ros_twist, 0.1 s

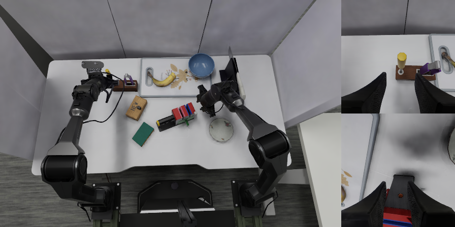R 381 -122 92, 11 18 -98, -92 -35 -17, 29. L 478 295 187, 64 -1 -77, -3 -100 0, 41. Camera 59 30 998, 30 -1 -95, -2 -100 0

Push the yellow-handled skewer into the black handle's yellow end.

right_twist: {linear: {x: -0.004, y: 0.001, z: 0.000}, angular: {x: 0.00, y: 0.00, z: 0.00}}
right_gripper: {position: 0.028}
left_twist: {linear: {x: 0.005, y: 0.000, z: 0.003}, angular: {x: -0.01, y: -0.03, z: -0.01}}
left_gripper: {position: 0.040}
